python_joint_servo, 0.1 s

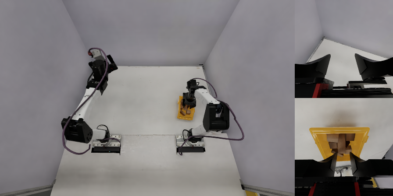R joints 1 87 54 -46 5 13, 252 -308 70, 17 -8 -98, -13 -99 5, 47. L joints -9 76 69 -3 -18 -14, 439 287 341, 96 19 -19, 23 -94 24, 92. Camera -170 12 967, 49 0 -87, 0 -100 0
right.servo_j([0.010, 1.525, 0.938, -0.803, 0.089, 0.220])
right.gripper.move(0.047)
left.servo_j([-0.154, 1.325, 1.208, -0.060, -0.321, -0.242])
left.gripper.move(0.092)

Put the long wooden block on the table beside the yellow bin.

right.servo_j([0.001, 1.539, 0.884, -0.738, 0.063, 0.217])
